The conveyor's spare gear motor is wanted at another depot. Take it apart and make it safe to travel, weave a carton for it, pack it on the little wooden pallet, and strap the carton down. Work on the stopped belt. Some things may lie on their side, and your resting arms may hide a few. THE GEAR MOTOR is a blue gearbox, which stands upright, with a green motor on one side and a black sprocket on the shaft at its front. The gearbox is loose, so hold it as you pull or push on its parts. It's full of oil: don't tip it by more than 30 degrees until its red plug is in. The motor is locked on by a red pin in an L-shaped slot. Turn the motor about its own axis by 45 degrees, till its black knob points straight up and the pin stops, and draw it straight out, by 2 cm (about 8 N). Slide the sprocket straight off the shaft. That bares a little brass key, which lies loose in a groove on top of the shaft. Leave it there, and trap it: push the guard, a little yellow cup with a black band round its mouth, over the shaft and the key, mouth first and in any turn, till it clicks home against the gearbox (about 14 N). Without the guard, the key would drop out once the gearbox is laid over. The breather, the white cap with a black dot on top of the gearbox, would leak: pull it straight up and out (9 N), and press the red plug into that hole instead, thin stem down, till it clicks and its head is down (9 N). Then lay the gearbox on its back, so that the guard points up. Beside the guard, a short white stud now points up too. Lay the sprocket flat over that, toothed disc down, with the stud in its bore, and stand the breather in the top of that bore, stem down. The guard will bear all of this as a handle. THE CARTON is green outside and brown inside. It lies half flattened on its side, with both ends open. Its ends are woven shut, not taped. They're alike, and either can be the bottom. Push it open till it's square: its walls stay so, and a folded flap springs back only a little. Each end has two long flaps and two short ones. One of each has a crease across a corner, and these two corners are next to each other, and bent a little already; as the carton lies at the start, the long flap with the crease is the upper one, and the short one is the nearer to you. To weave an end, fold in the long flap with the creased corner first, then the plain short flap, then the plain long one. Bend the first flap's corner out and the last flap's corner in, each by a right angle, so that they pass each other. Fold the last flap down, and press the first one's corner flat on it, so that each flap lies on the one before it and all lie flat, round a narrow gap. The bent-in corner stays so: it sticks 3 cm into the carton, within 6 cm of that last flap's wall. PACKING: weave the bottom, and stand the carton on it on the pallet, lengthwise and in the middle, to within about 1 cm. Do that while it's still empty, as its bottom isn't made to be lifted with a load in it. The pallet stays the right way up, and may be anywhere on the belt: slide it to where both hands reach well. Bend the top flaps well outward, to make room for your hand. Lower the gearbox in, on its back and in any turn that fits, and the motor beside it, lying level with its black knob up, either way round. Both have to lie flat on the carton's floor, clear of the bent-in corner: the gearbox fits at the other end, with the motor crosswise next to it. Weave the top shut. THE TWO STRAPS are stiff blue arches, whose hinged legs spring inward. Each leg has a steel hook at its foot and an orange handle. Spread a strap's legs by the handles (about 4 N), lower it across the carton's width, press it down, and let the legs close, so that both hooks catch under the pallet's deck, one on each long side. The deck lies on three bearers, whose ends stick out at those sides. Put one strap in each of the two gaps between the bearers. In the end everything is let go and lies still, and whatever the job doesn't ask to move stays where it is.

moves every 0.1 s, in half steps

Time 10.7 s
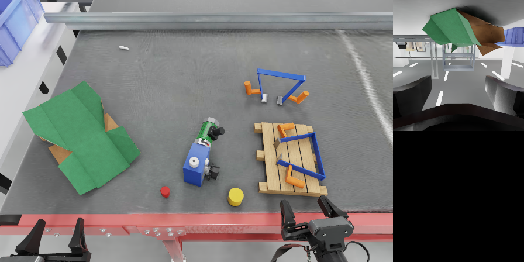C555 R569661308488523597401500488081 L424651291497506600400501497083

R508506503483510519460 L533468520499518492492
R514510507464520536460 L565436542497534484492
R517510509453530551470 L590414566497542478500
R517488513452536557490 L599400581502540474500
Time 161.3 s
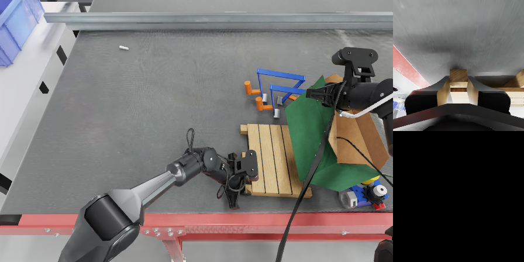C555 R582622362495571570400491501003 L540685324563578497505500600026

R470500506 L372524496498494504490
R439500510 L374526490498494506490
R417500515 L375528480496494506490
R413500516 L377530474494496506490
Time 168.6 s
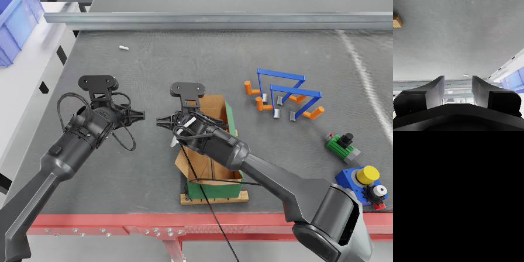C555 R494644359487572568401488495003 L448636358490569572401494491042

R510514503501502492524 L504472526516508507500
R510514503501502492524 L505476520514508505500
R512512503501502492516 L503484512510506503500
R512508501500500494500 L504490506506504502500
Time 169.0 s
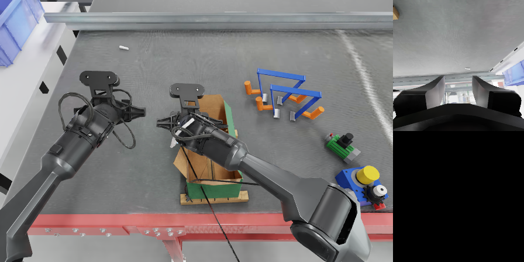C555 R495645359489572568401489495025 L448633361491564576400492494042

R510506501 L500496502
R508504501
R504498500
R502496500
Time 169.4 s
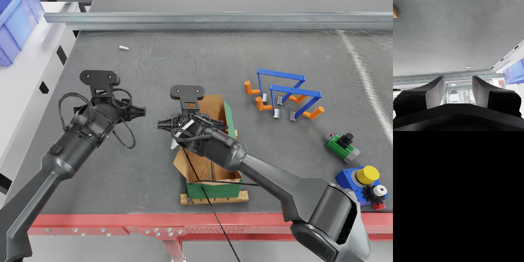C555 R495646359490573568401491494026 L448632362491563577400491495042

R502496500
R502474500
R502452500
R504436498
R504434496
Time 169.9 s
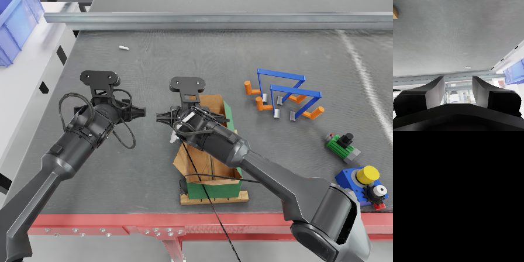C555 R495640360489571569401490494026 L448633362491563577400491495042

R520450493499490490500
R536464494501480480500
R571486495505456460500 L534498498
R604496497510440447500 L568496498
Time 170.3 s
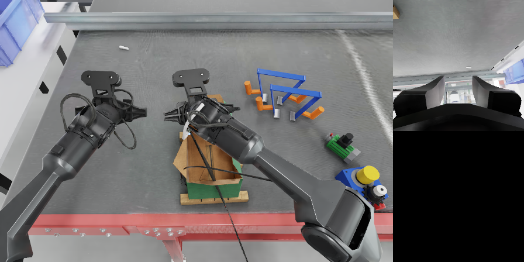C555 R503633359489572568402505480026 L451632362491563577400491496042

R620502500514428439500 L596494498
R618502500516424437500 L600498497
R614502501516424437500 L600502497498494500500
R612504501514422437500 L598502498498494500500
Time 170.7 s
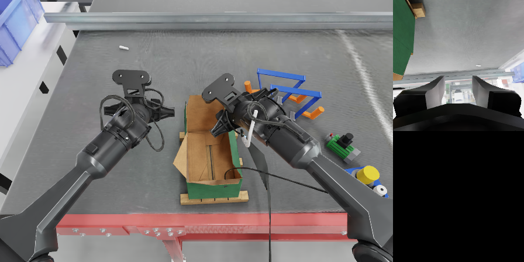C555 R526633359487572568426539445026 L469632362493563578400492497042

R582504501511440455500 L596502498498494500500
R548502501508456470500 L596500498498494500500
R512500503503476490500 L594498496498494502500
R494502504500488502500 L593496494498494502500
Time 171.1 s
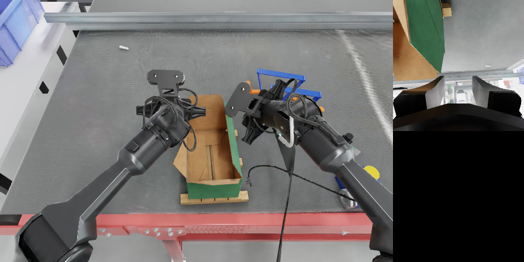C555 R537632359485573567451554431026 L488633362494563577400493498042

R486504505499496508500 L569496494498494502500
R484504505499498510500 L544496495500492502500
R484504507499498510500 L514494495500492504500
R484502507499498510500 L498490494500494504500
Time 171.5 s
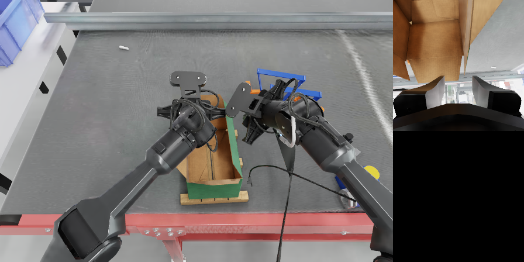C555 R537632358484573567451553431026 L497634362494564576400493497042

R486504505499500508500 L488486493502494502500
R490504505 L486484495502494502500
R494504504 L486484495502494502500
R494506502 L486484493502494502500
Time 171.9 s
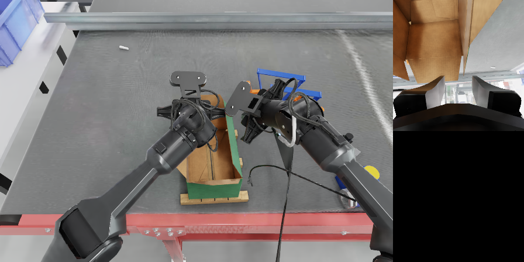C555 R536632359482572567450552431026 L497634362493564576400493497042

R496506502 L490488495
R496502502 L494490496
L496490498
L498492498
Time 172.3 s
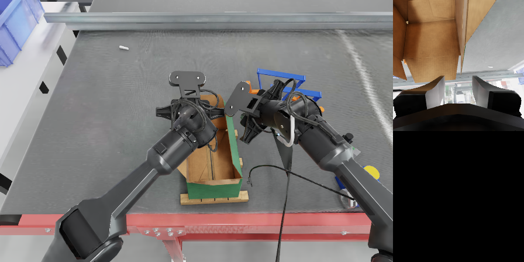C555 R535633359482572567450552431026 L496634362491564576400492495042

L498494498
L498494498
L498496500
hold
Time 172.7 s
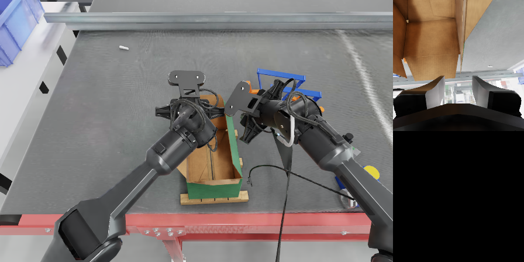C555 R535633359482572567449551431026 L496633361491564577400492495042

hold
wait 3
L494508504498500496500
L486516505495500492500
L482526507495500490500
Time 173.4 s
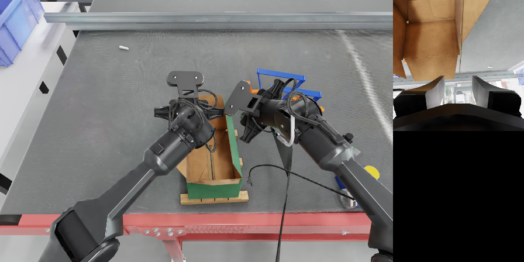C555 R535633359482572567449552431026 L495633361492564576400493495042

L483532509493500489500
L491540507495500492500
L500544504496500494500
L504542502
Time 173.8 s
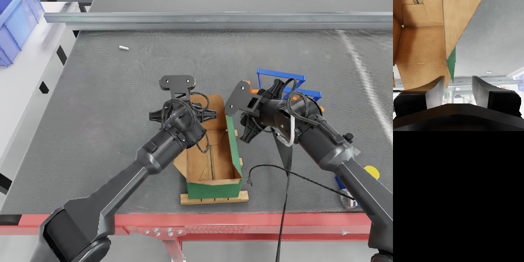C555 R535633359482572567449552431026 L492639362493567574400496493042

L506534502
L504522502500502498478
L502514502500502498478
L502508504500502498479
